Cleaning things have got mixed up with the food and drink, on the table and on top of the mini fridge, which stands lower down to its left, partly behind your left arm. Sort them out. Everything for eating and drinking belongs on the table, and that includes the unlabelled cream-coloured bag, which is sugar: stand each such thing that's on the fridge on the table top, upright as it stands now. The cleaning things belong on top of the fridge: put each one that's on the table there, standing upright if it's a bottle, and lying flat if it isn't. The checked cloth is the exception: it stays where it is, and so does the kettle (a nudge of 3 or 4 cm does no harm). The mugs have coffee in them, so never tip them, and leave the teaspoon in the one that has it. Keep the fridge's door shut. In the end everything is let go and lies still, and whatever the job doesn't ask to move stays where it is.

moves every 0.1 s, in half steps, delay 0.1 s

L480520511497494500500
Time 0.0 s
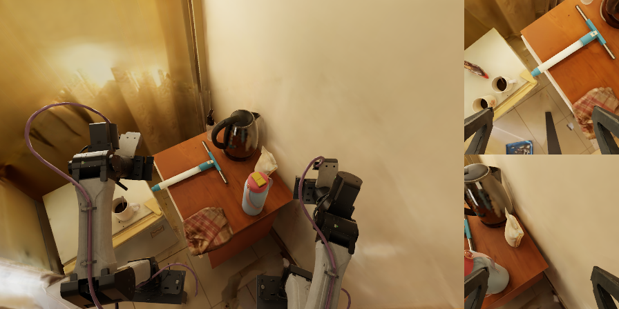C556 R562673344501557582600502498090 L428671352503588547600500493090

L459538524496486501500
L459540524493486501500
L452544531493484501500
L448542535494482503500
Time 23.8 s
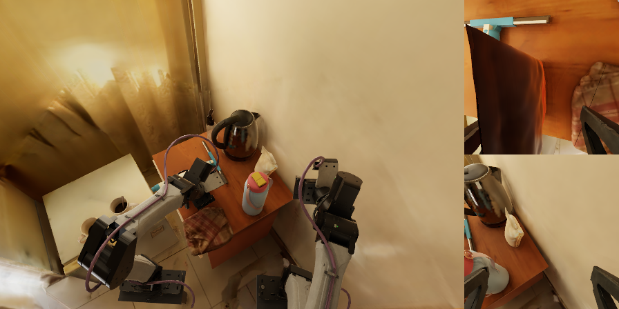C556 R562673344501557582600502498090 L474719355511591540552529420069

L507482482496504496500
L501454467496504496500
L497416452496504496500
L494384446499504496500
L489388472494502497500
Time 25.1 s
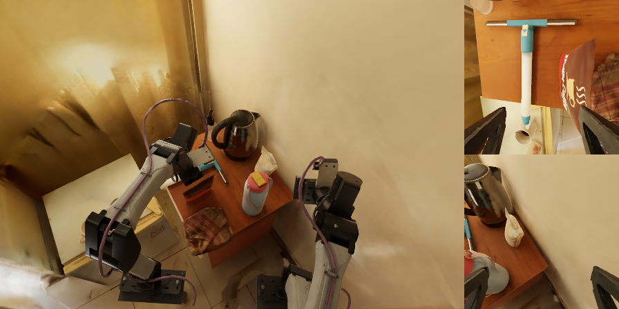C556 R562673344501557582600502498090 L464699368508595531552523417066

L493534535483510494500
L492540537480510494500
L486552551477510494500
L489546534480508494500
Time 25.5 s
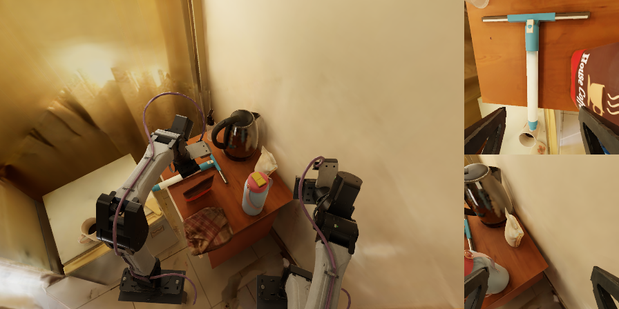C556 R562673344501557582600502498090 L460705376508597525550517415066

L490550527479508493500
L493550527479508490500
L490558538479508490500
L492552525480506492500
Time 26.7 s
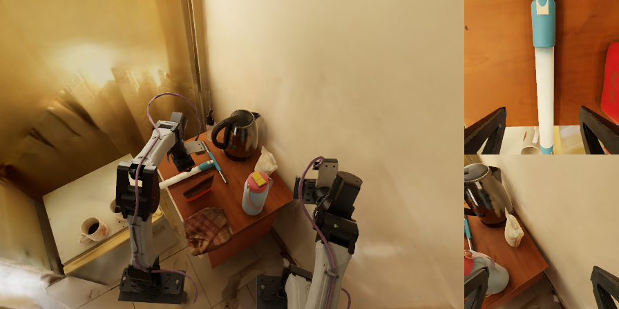C556 R562673344501557582600502498090 L454724387510599508546503411066

L514526503496500490500
L514532500494500492500
L514536497493500493500
L514534491491500492500
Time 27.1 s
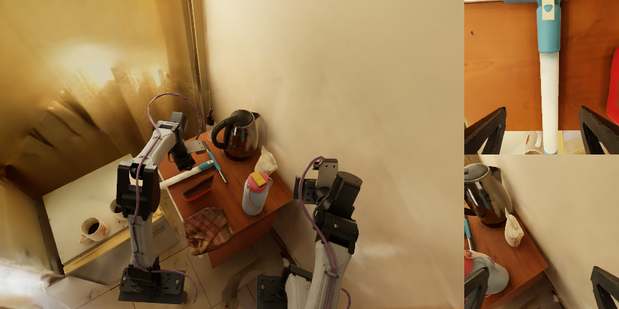C556 R562673344501557582600502498090 L455725389510599511546505411066

L511532489490500493500
L511526489490500493500
L511522489490500493500
L511522489490500493500
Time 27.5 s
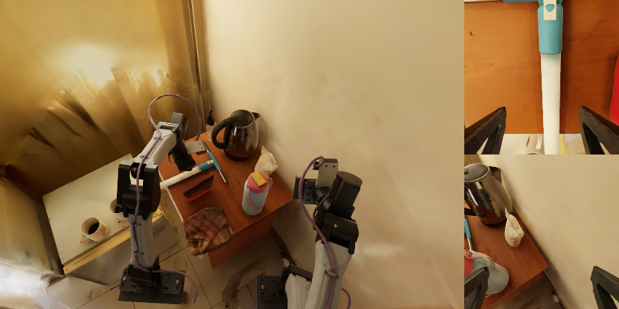C556 R562673344501557582600502498090 L455726389510599511546505411066

L511522489490500493500
L513522487490500493500
L513522487490500493500
L511522489490500493500
L510522487490500493500
L510522487490500493500
L511522489490500493500
L511522489490500493500
L513522487490500493500
L511522489490500493500
L510522487490500493500
L510522487490500493500
L511522489490500493500
L513522487490500493500
L510522487490500493500
L510522487490500493500
L510522487490500493500
L513522487490502493500
L513522487490502493500
L510520487490500493500
L508516489492500494500
L508514489492500494500
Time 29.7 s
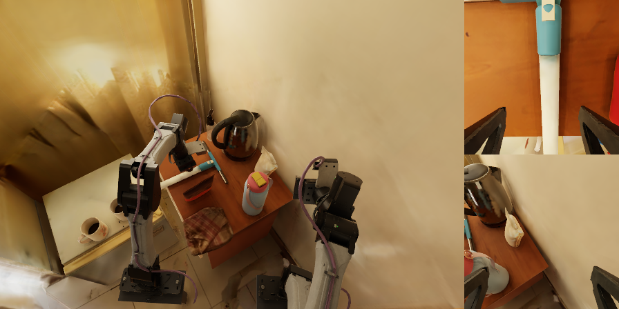C556 R562673344501557582600502498090 L455727389511599510546503411066

L508514489492500494500
L511540489493500496500
L513560487493500496500
L513560487493498496500
L511558494494498494500
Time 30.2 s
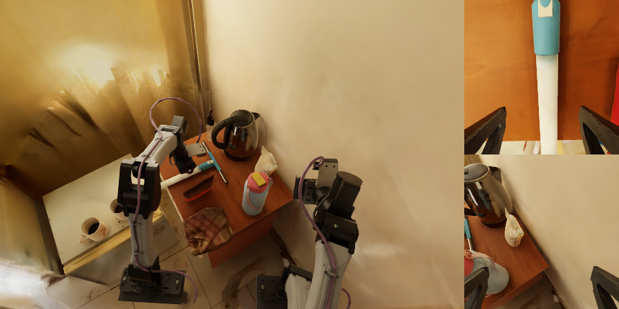C556 R562673344501557582600502498090 L455733387511599508546502411066

L514548503497498494500
L516544504497498494500
L517538500497498494500
L516536496496498496500
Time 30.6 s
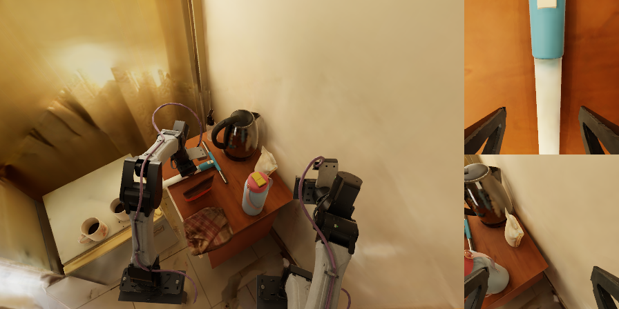C556 R562673344501557582600502498090 L455738388511599508547502412066

L517532494496500496500
L517532494496500496500
L516532493494500494500
L514532491493500496500
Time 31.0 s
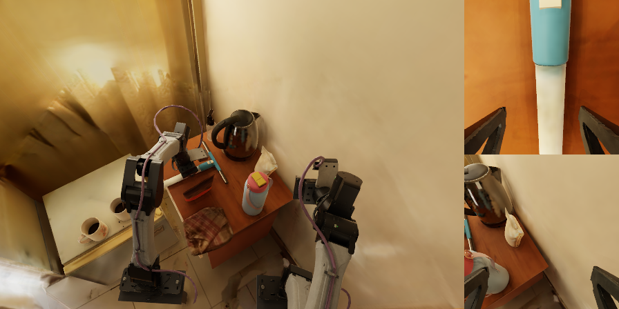C556 R562673344501557582600502498090 L456741389512599509547503412066

L516532493494500494500
L516528490494500494500
L516522490494500494500
L516516490493500496500
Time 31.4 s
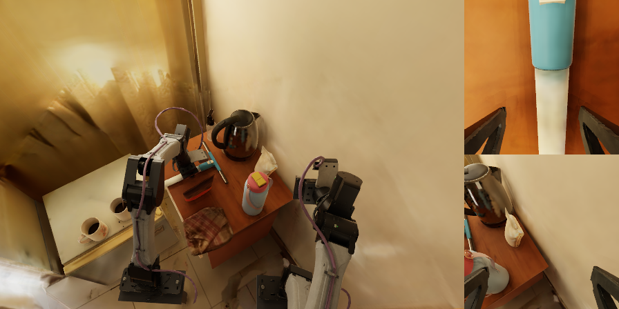C556 R562673344501557582600502498090 L456743389512599509547503412066

L516516490493500496500
L514514489493500496500
L513512490494500494500
L513510490494500494500
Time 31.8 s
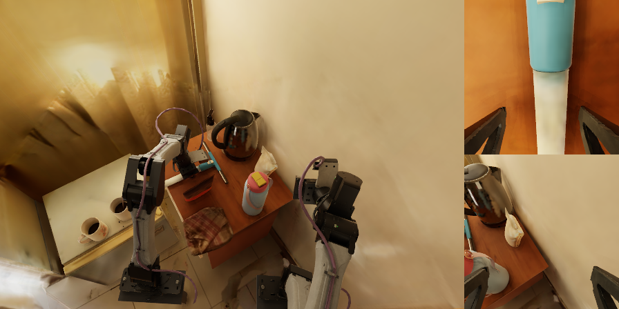C556 R562673344501557582600502498090 L456744389512599509547503412066

L513510490494500494500
L513512490494500494500
L513512490494500494500
L513512490494500494500
L511512489493500496500
L511512489493500496500
L511510489494500497500
L510510490494500497500
L510508490494500497500
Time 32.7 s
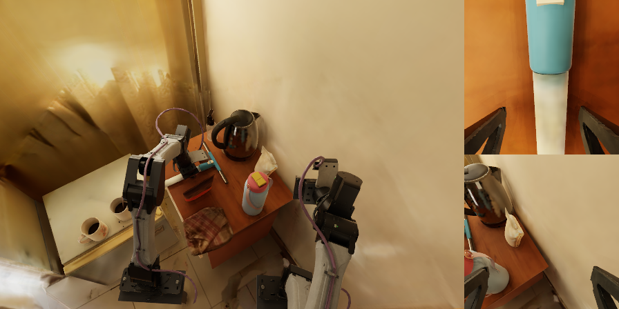C556 R562673344501557582600502498090 L457744389512599509547502412066

L510508490494500497500
L510508490494500497500
L510508490494500497500
L510508490494500497500
L507508490
L504506493
L500502494
L499500496
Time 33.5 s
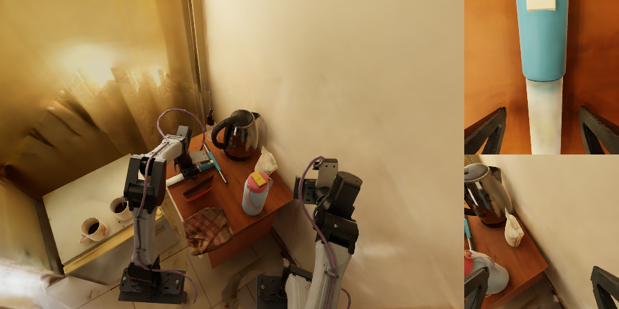C556 R562673344501557582600502498090 L458745388513599507547500411066

L499500496
L499500496
L499500496499500499460
L499500496499500499460
L499500496497498500460
